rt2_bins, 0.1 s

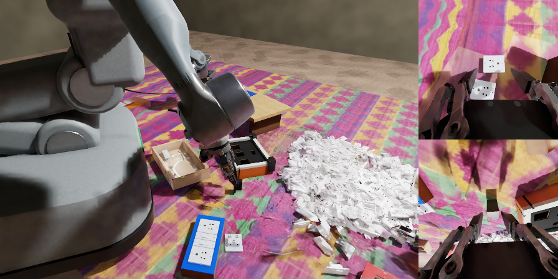R 322 -118 56, 33 -16 -93, 43 90 0, 44. L 507 631 55, 44 38 -81, 65 -76 0, 73. Camera -5 -793 663, 28 81 -51, 95 -32 0

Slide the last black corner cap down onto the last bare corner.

0 128 128 127 128 128 128 153 128 128 128 128 128 128 70
